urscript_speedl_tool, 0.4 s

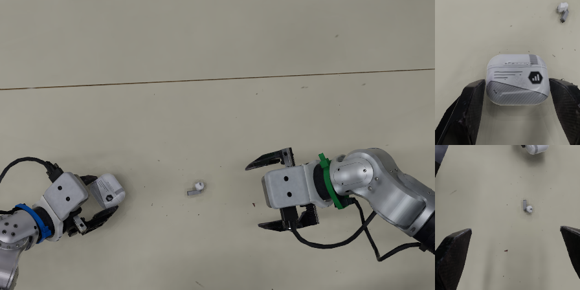R 60 805 160, -74 67 -5, -21 -15 97, 76. L -187 898 181, 63 60 49, 60 1 -80, 54. Camera 940, 0 96 28, 100 0 0

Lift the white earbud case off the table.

speedl(in_tool([0.002, -0.002, 0.001, 0.00, -0.01, -0.01]), a=5) # right
rq_move(12) # right
speedl(in_tool([0.098, 0.073, 0.006, -0.19, 0.16, 0.22]), a=5) # left
rq_move(216) # left
